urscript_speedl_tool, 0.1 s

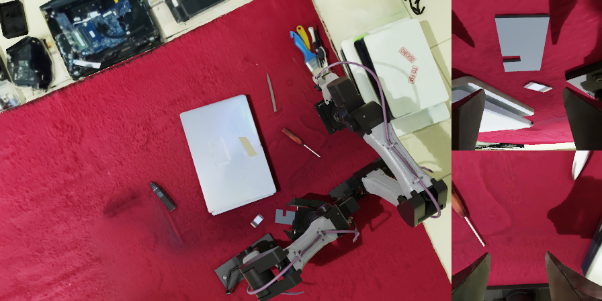R 301 1327 239, -17 95 28, 86 0 52, 53. L 177 1409 -56, -23 97 1, -13 -2 -99, 76. Camera 1461, -1 99 11, 100 1 0

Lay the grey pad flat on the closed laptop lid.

speedl(in_tool([0.000, 0.000, 0.000, 0.00, 0.00, 0.00]), a=5) # right
rq_move(100) # right
speedl(in_tool([0.000, 0.000, 0.000, -0.01, -0.02, -0.04]), a=5) # left
rq_move(37) # left
